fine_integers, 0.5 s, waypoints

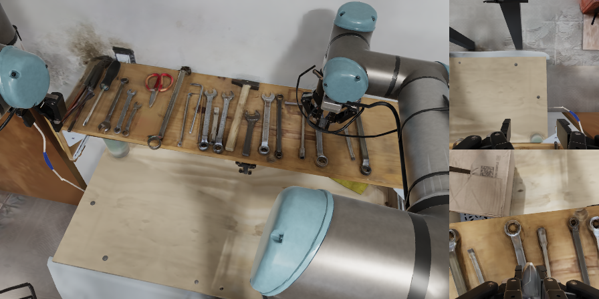R 639 -219 369, 0 0 -100, 12 99 0, 20. L 419 380 480, 1 0 -100, 0 100 0, 60. Camera -7 -104 1085, 58 12 -80, 21 -98 0
63947,-21940,36941,1898,31322,-51,1975,41907,37976,47961,-18,31361,35,5972

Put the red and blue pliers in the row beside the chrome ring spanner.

71124,-26210,36721,1870,31301,-38,1,41913,37974,47956,-20,31364,34,5966
